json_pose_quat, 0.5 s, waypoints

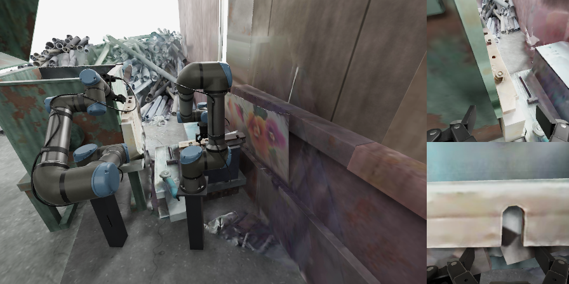R 420 -327 28, -1 -8 -100, 24 -97 7, 88. L 259 198 406, 80 15 -59, 11 -99 -10, 87. Camera -829 -426 742, 88 3 -48, 4 -100 0
{"right": {"position": [0.420, -0.327, 0.028], "rotation": [0.038, 0.992, 0.123, -0.010], "gripper": 0.088}, "left": {"position": [0.259, 0.198, 0.406], "rotation": [0.071, -0.891, -0.025, -0.449], "gripper": 0.087}}

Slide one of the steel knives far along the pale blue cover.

{"right": {"position": [0.450, -0.309, 0.031], "rotation": [0.045, 0.995, 0.074, -0.054]}}
